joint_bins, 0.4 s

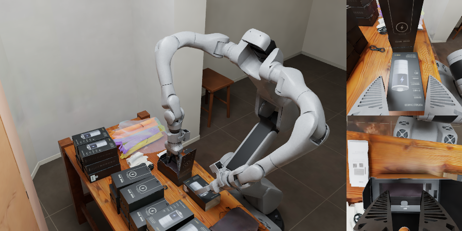R joints 59 -19 -154 -110 -13 9 30, 384 -134 64, 0 0 -100, -11 99 0, 82. L joints -48 66 149 -109 -43 -8 -24, 363 110 96, 2 -66 -75, -100 -4 0, 113. Base. Head 0 49. Camera 1180 1017 1353, -47 -68 -56, -83 56 0

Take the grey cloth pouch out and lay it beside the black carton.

118 131 127 135 125 125 125 175 128 128 128 128 128 128 128 243 128 128 128 128 128
